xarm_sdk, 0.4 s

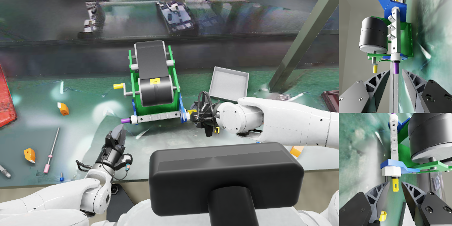R 443 -71 117, 51 43 -75, 81 5 58, 30. L 401 198 94, 94 -29 -19, -21 -2 -98, 40. Camera 11 48 872, 50 -3 -87, -5 -100 0
right.set_servo_cartesian([442.9, -71.1, 116.9, 142.1, -18.8, 107.9])
right.set_gripper_position(285)
left.set_servo_cartesian([401.0, 198.2, 94.3, -101.0, -4.7, -106.4])
left.set_gripper_position(375)

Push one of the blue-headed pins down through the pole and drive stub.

right.set_servo_cartesian([443.8, -73.8, 116.8, 142.3, -18.5, 107.5])
right.set_gripper_position(297)
left.set_servo_cartesian([400.3, 198.8, 94.0, -101.0, -4.6, -106.4])
left.set_gripper_position(383)
